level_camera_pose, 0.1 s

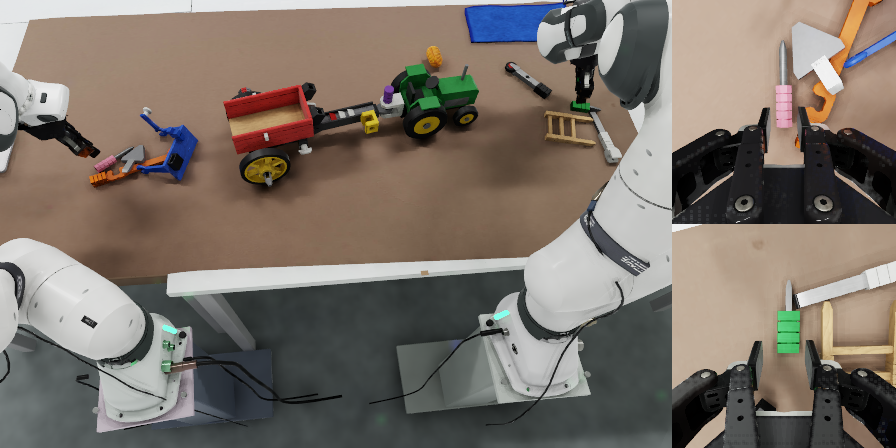R 605 867 790, 31 95 -7, -20 -1 -98, 39. L -543 836 599, 17 97 18, 71 0 -71, 26. Camera 914, 0 90 44, 100 0 0
R651717447531595493480499402039 L364709400517597518571500429026

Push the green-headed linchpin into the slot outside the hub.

R653720446534594493479500402040 L364709400517597518571500429027
